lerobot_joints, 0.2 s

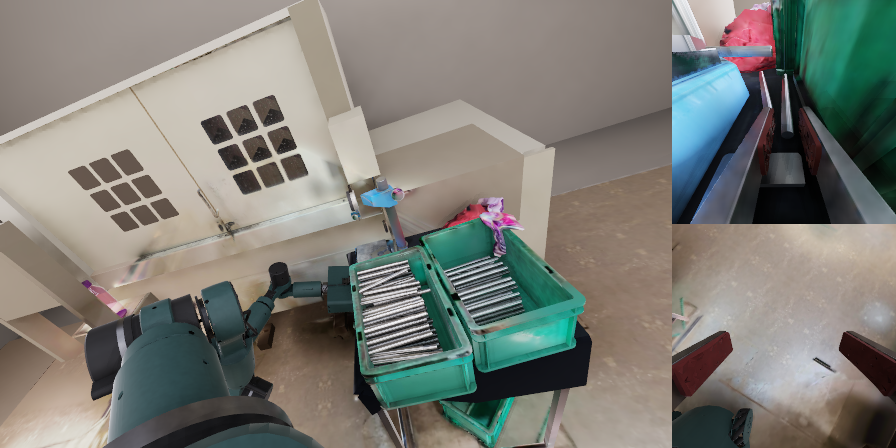R joints 118 -89 73 75 -9 -52 -158, 562 -413 -190, 50 -3 -87, -2 -100 2, 86. L joints -95 -65 52 -82 -106 71 91, 552 600 15, 80 -54 -27, -56 -83 0, 18. Base. Head 58 43. Camera 285 39 644, 32 79 -52, 78 -53 -33
{"right_j1.pos": 117.7, "right_j2.pos": -88.5, "right_j3.pos": 72.9, "right_j4.pos": 75.2, "right_j5.pos": -9.2, "right_j6.pos": -51.6, "right_j7.pos": -157.9, "right_grip.pos": 100, "left_j1.pos": -95.4, "left_j2.pos": -64.7, "left_j3.pos": 52.0, "left_j4.pos": -82.3, "left_j5.pos": -106.0, "left_j6.pos": 70.9, "left_j7.pos": 90.9, "left_grip.pos": 20, "forward.pos": 0.0, "left.pos": 0.0, "turn_left.pos": 0.0, "pan.pos": 58.0, "tilt.pos": 43.5}

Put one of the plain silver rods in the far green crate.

{"right_j1.pos": 117.7, "right_j2.pos": -88.5, "right_j3.pos": 72.9, "right_j4.pos": 75.2, "right_j5.pos": -9.2, "right_j6.pos": -51.6, "right_j7.pos": -157.9, "right_grip.pos": 100, "left_j1.pos": -95.4, "left_j2.pos": -64.7, "left_j3.pos": 52.1, "left_j4.pos": -82.0, "left_j5.pos": -106.0, "left_j6.pos": 70.9, "left_j7.pos": 91.2, "left_grip.pos": 20, "forward.pos": -0.1, "left.pos": 0.0, "turn_left.pos": 0.0, "pan.pos": 57.9, "tilt.pos": 43.5}
